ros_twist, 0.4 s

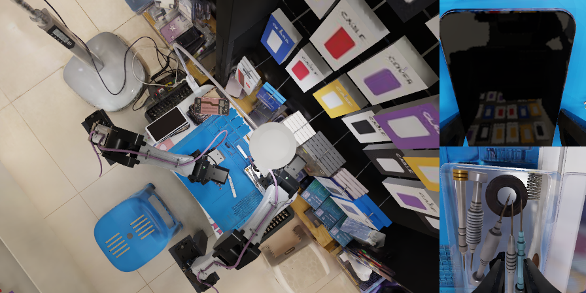R 429 -187 67, -1 9 -100, 100 9 0, 13. L 234 -11 27, -2 1 -100, 2 -100 -1, 70. Camera 306 -35 1195, 3 4 -100, 82 -58 0

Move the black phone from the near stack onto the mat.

right_twist: {linear: {x: 0.000, y: 0.000, z: 0.000}, angular: {x: 0.00, y: 0.00, z: 0.00}}
right_gripper: {position: 0.013}
left_twist: {linear: {x: -0.002, y: 0.000, z: -0.004}, angular: {x: 0.00, y: 0.00, z: -0.01}}
left_gripper: {position: 0.065}
